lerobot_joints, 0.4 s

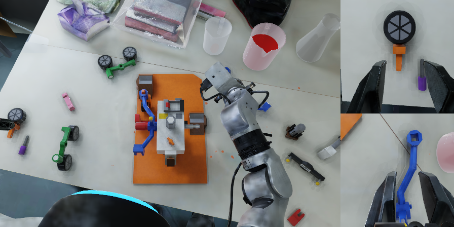R joints -60 -32 40 23 6 57 23, 447 -161 51, 69 1 -73, 57 -63 53, 22. L joints -30 88 -24 29 -52 64 -42, 232 418 66, 27 1 -96, 3 -100 0, 39. Camera 83 -44 682, 37 6 -93, 16 -99 0
{"right_j1.pos": -60.5, "right_j2.pos": -32.1, "right_j3.pos": 39.5, "right_j4.pos": 23.1, "right_j5.pos": 6.3, "right_j6.pos": 57.4, "right_j7.pos": 22.9, "right_grip.pos": 27, "left_j1.pos": -30.2, "left_j2.pos": 87.9, "left_j3.pos": -23.8, "left_j4.pos": 28.9, "left_j5.pos": -51.6, "left_j6.pos": 63.8, "left_j7.pos": -42.2, "left_grip.pos": 48}

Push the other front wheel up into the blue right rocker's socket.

{"right_j1.pos": -59.8, "right_j2.pos": -31.0, "right_j3.pos": 36.5, "right_j4.pos": 23.6, "right_j5.pos": 6.9, "right_j6.pos": 58.8, "right_j7.pos": 20.1, "right_grip.pos": 29, "left_j1.pos": -30.1, "left_j2.pos": 88.2, "left_j3.pos": -23.6, "left_j4.pos": 29.1, "left_j5.pos": -51.8, "left_j6.pos": 64.1, "left_j7.pos": -42.1, "left_grip.pos": 49}
